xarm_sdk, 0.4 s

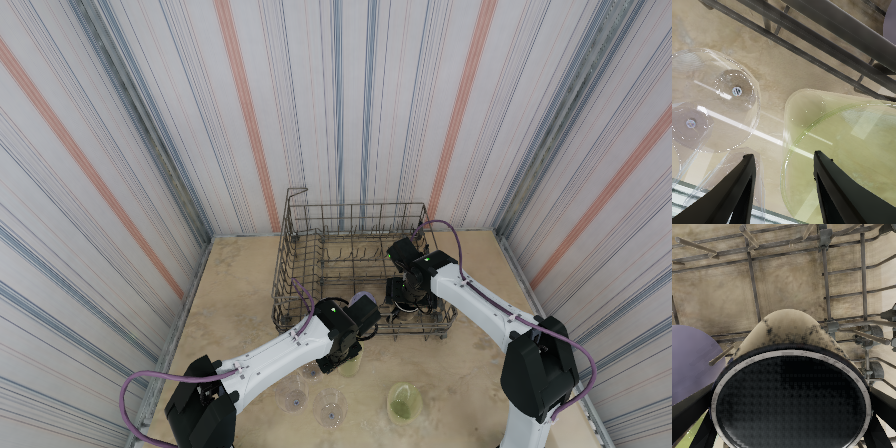R 379 -135 137, 27 -1 -96, -14 -99 -3, 83. L 231 67 130, 17 5 -98, 49 -87 4, 38. Camera -57 44 898, 70 2 -72, -1 -100 -3
right.set_servo_cartesian([379.2, -134.9, 137.2, -178.3, -15.8, -8.4])
right.set_gripper_position(779)
left.set_servo_cartesian([231.1, 67.1, 130.5, 177.7, -9.9, 30.0])
left.set_gripper_position(355)

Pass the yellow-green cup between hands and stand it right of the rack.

right.set_gripper_position(443)
left.set_servo_cartesian([230.9, 66.3, 130.3, 177.5, -9.7, 30.1])
left.set_gripper_position(312)
